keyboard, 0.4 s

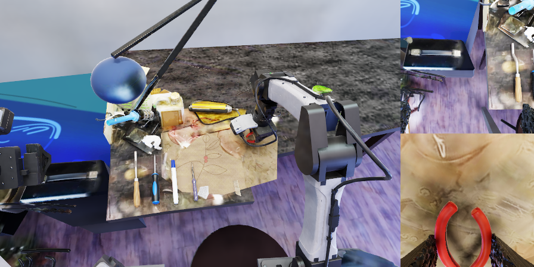R 196 683 430, 0 100 -3, -30 3 95, 44. L -343 397 192, -9 82 57, 99 4 10, 94. Camera 709, 0 84 54, 100 0 0

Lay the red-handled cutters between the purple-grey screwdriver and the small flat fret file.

R> a1 f5 x6
